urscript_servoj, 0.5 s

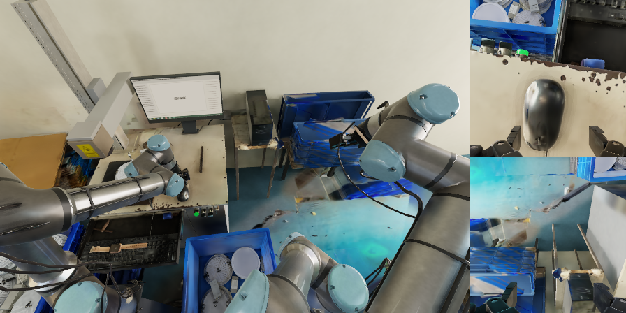R joints 44 -127 111 -94 -70 -42, 370 -448 431, 48 0 -88, 1 100 0, 87. L joints 56 -76 117 -131 -90 -44, 489 209 70, 1 0 -100, -17 99 -1, 79. Camera -69 -67 928, 65 -2 -76, -5 -100 -2
servoj([0.7662, -2.2214, 1.9310, -1.6473, -1.2252, -0.7280]) # right
rq_move(1) # right
servoj([0.9698, -1.3206, 2.0347, -2.2911, -1.5710, -0.7713]) # left
rq_move(24) # left

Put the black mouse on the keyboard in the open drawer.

servoj([0.9564, -1.2978, 2.0111, -2.2871, -1.5771, -0.7391]) # left
rq_move(26) # left
